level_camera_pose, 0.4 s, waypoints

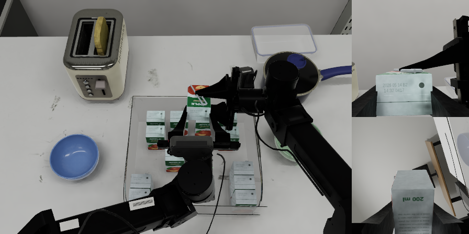R 45 637 410, -100 1 3, -1 93 -36, 35. L 41 629 372, 2 -8 100, 100 1 -2, 50. Camera 898, -1 87 50, 100 1 0
R511659353400501503499593464035 L510657343502492600600501498050

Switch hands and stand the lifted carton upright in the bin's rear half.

R511659353400500503499593464029 L511657343503491600600501497039
